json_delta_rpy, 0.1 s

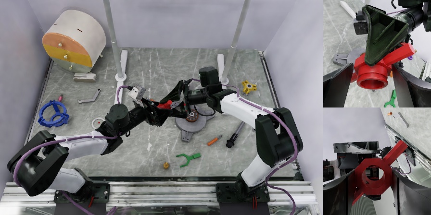R 278 -5 189, 3 94 -35, -39 -31 -87, 57. L 274 4 194, 63 -78 0, -69 -56 46, 68. Camera -175 42 954, 51 -4 -86, -1 -100 4

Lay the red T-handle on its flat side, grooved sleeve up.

{"right": {"grip": 0.18}, "left": {"rotation": {"roll": 0.0, "pitch": 0.2, "yaw": 0.1}, "grip": 0.30}}
